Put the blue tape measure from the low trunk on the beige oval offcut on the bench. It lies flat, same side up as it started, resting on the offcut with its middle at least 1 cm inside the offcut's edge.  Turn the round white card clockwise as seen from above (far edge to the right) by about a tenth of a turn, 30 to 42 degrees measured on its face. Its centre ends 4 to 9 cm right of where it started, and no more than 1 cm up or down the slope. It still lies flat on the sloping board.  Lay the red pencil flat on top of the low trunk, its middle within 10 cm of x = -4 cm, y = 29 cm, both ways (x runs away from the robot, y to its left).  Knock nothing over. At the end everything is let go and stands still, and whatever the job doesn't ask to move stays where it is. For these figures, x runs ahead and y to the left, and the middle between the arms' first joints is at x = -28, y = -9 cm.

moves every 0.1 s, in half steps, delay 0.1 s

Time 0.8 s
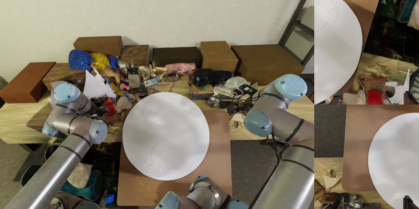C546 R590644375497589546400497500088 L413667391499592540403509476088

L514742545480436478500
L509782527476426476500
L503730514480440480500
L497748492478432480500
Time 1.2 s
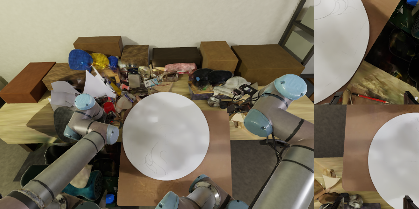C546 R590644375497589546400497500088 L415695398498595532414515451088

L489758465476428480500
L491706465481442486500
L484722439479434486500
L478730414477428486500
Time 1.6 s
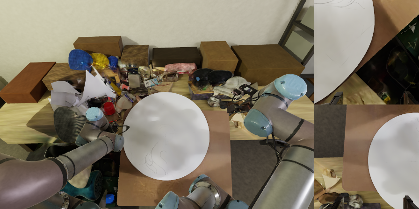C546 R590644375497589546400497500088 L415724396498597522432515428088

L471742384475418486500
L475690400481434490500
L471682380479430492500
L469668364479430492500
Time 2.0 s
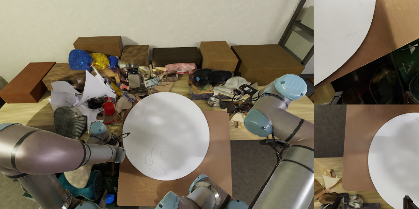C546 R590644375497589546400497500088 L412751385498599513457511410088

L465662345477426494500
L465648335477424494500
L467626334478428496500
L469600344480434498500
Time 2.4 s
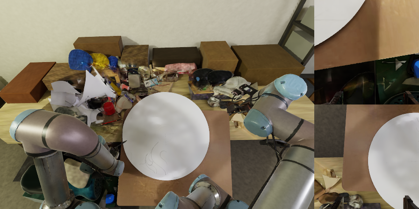C546 R590644375497589546400497500088 L408771368499600503486503401088

L475576362482444500500
L479556387486454499500
L486536417490466501500
L491522447494478501500
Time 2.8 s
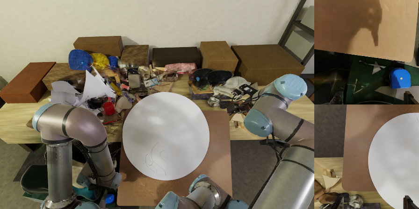C546 R590644375497589546400497500088 L405780352500600496509496400088

L495512468496488500500
L499506484498494500500
L499502492
L500502496
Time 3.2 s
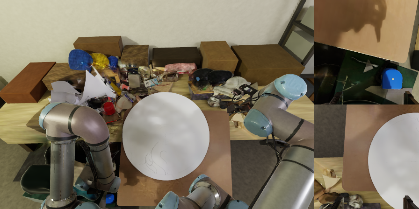C546 R590644375497589546400497500088 L404783346500600493517494402088

hold
hold
hold
hold
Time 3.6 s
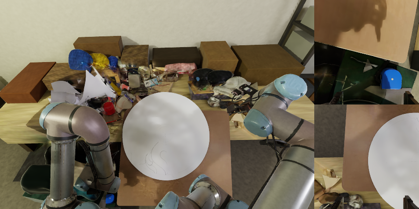C546 R590644375497589546400497500088 L404783346500600493518493402088

hold
L500502498498498500500
L501510494496490502500
L501524486492478505500
L502540478489466509500
L501554470485454513500
L500566462484444518500
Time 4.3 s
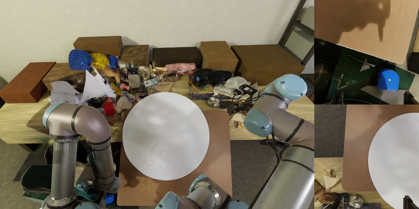C546 R590644375497589546400497500088 L404785344499600491524491403088

L498574454482436522500
L495576448482432526500
L493576444482430528500
L491572443485434530500
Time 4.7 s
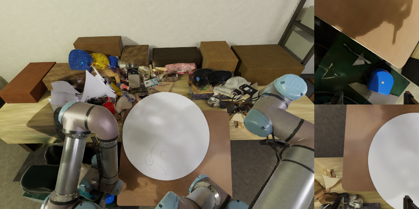C546 R590644375497589546400497500088 L404794338494598481550487415088

L491566447489440529500
L492556455490450525500
L493542467494464521500
L494526478497476512500
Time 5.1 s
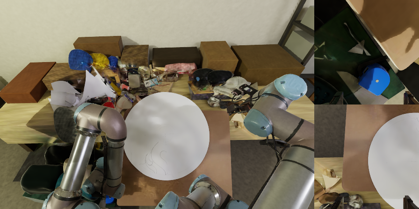C546 R590644375497589546400497500088 L403802332489596473572489431088

L497516488499486508500
L498508496500494504500
L500504500
hold
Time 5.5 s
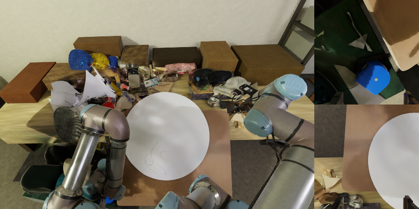C546 R590644375497589546400497500088 L402805329487595471577492437088

hold
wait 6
L500512498
L502524496500498496500
L501534494
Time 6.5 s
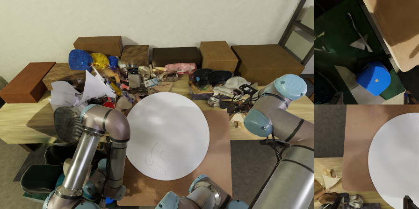C546 R590644375497589546400497500088 L402805330487595472577492437088

L503542492499498494500
L503546492499498494500
L503548492499498494500
L503538492
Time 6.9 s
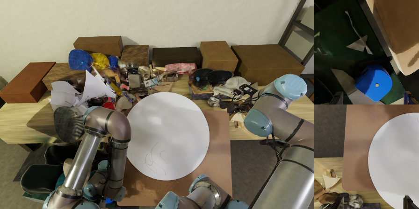C546 R590644375497589546400497500088 L403810329489595472578491438088

L503538492
L503538492500498496500
L503542492499498494500
L503538494
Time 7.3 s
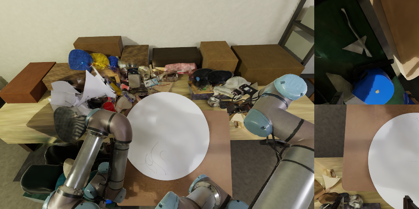C546 R590644375497589546400497500088 L403815328490595472578489438088

L503534494
L501528494
L502524496
L502522496
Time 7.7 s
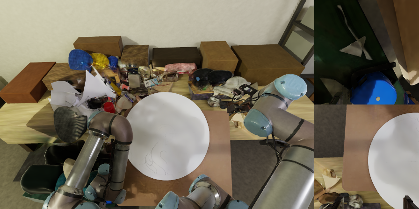C546 R590644375497589546400497500088 L403819327492595471578488438088

L502516496500500498460
L502510498500500498460
L500506498500500498460
hold
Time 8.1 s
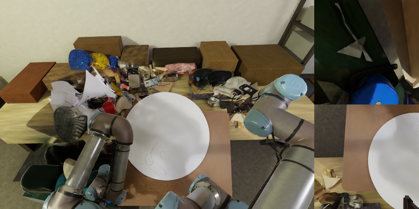C546 R590644375497589546400497500088 L403821327493596471578488438088

L500500498500500498460
L500500498500500500460
L500500498500500500460
L500500498500498500460
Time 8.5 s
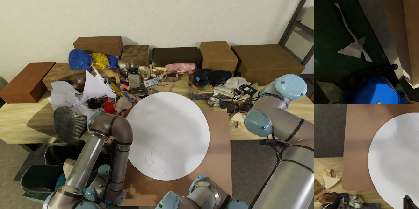C546 R590644375497589546400497500088 L403821327493596471578487438071

L494494503499498506490
L487488507499498514490
L483450514498502518490
L482412520500504520490
L486370519499506516490
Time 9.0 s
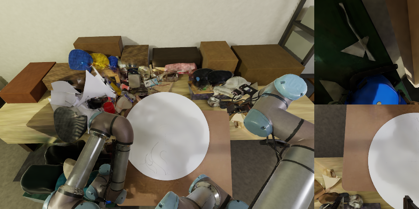C546 R590644375497589546400497500088 L403820328490595471578489439071

L490340519499506512490
L494320519499504508490
L497356512
L497352510
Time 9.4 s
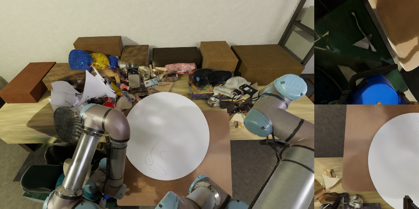C546 R590644375497589546400497500088 L401802331483594471577495437071

L498348518500504500490
L497334530500508500490
L497326553500516498490
L496364543498514498490
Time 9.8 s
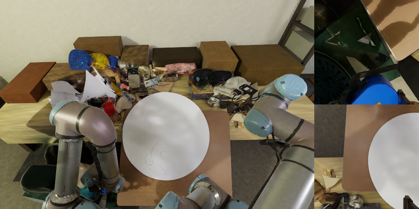C546 R590644375497589546400497500088 L401783334482594471576495435071

L497364558498518498490
L497368575498526498490
L499360597498532498490
L499354615498538496490
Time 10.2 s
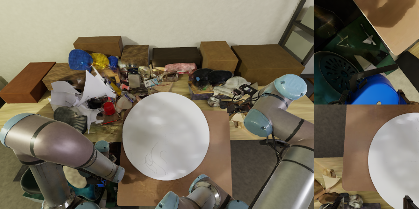C546 R590644375497589546400497500088 L401767341480594472570494429071

L498386591500532496490
L499384597500534496490
L498382603500536496490
L499372615498540496490
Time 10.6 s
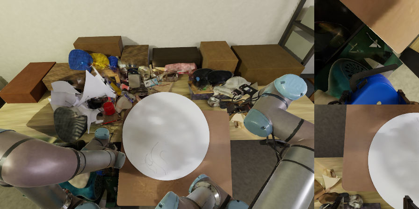C546 R590644375497589546400497500088 L401752354478594475559492420071

L498364627498542496490
L499392599498534496490
L497390601498534496490
L498386605498536496490
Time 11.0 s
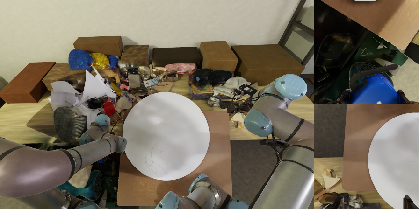C546 R590644375497589546400497500088 L401737368476594478545491411071

L499374617498540496490
L498364627498544496490
L499392599498534496490
L499390600498534496490
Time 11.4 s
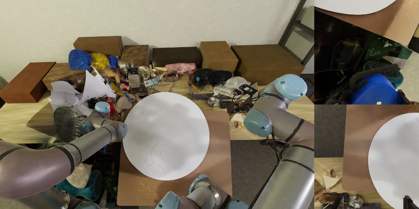C546 R590644375497589546400497500088 L401723381474595481530489405071

L498386605498536496490
L499376617498540496490
L498366627498544496490
L499394599498534498490
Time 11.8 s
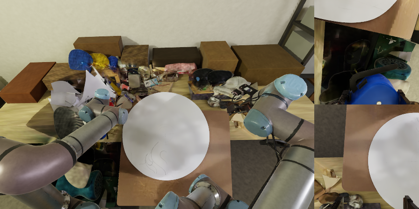C546 R590644375497589546400497500088 L401709394473595484515488402071

L497392601498534496490
L499424570500524498490
L498446548500516498490
L499470528500510500490
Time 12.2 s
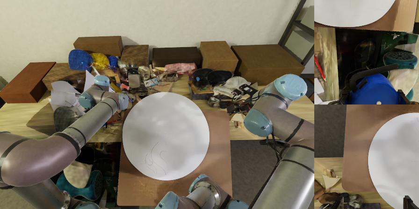C546 R590644375497589546400497500088 L401696406472595488501487401071

L497484514
L499492506
L498496502
hold
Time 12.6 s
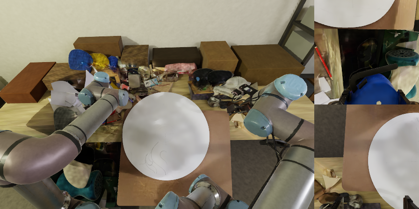C546 R590644375497589546400497500088 L401693409472595489498487401071

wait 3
L503502508
L507504531
L517506571500502498490
L525512614
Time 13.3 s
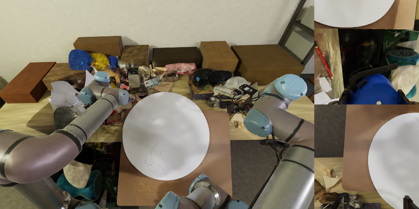C546 R590644375497589546400497500088 L401693410471595489497487401071

L535522657500504498490
L544536695500506498490
L549556722500508498490
L552576738500508498490
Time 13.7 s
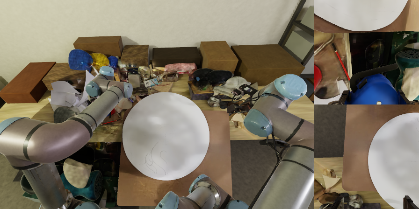C546 R590644375497589546400497500088 L405695427472595489496487401071

L541566685500508500490
L542584687500508500490
L541602683500508500490
L542622689500508500490
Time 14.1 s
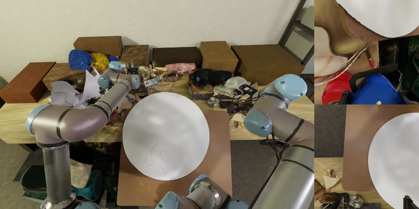C546 R590644375497589546400497500088 L410704453472595490493487401071

L542638687500508498490
L536642669500508498490
L531638644498508498490
L523620612498506498490
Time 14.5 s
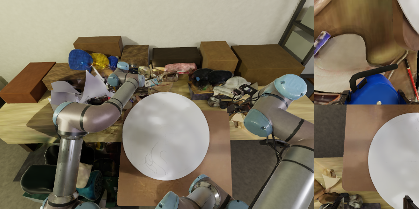C546 R590644375497589546400497500088 L415719475472595491489487401071

L517592579
L511562549
L507536528
L503520514
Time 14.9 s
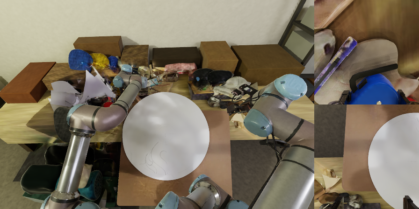C546 R590644375497589546400497500088 L417731486472596491487486402071

L503510506
L502506504
L502504502
hold
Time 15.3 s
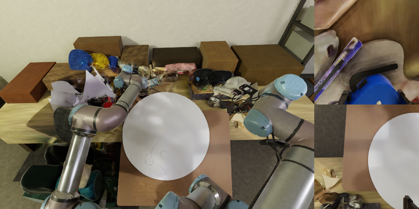C546 R590644375497589546400497500088 L417732487472596490487486402071

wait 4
L500502500
L500504500
L500506500
L500508500
L500510498
L500510498
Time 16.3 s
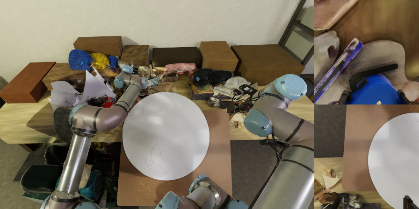C546 R590644375497589546400497500088 L417733487472596491487486402071

L500510498
L500510500
L500510500
L500512500
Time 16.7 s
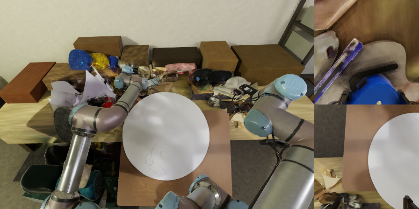C546 R590644375497589546400497500088 L417734487472596491487486402071

L500512500
L500512500
L500510500
L500510498
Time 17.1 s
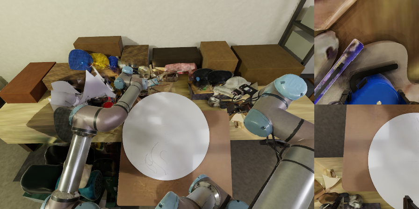C546 R590644375497589546400497500088 L417735487472596491487487402071

L500512498
L500500500
hold
L500498500
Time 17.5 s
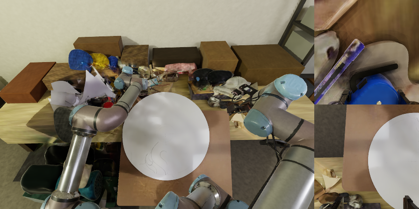C546 R590644375497589546400497500088 L417735488472596491487487402071

L500496500
hold
L500496500500500500517
L500496500502500500517
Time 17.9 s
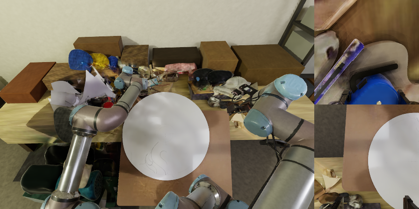C546 R590644375497589546400497500088 L417735488472596490487486402071

L500498500502500500517
L500498500502500500517
L500484500500500500514
L500472500
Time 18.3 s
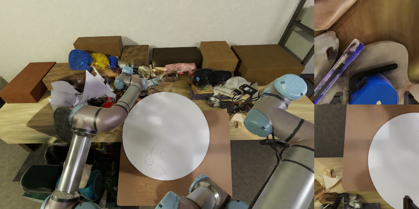C546 R590644375497589546400497500088 L417735488472596491487487402088

L500438500
L500406500
L517372484505486493482
L533350469509470487482
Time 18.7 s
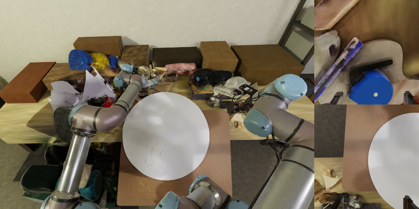C546 R590644375497589546400497500088 L417731488472596491487486402088

L550334453512456481482
L544370460511462485490
L550368453512458483500
L553364449512456481500
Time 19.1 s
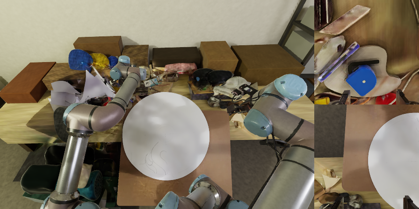C546 R590644375497589546400497500088 L422711483479598492500491400070

L559348444514450479500
L548378453510460483500
L533414467507470487500
L518450480503484494500
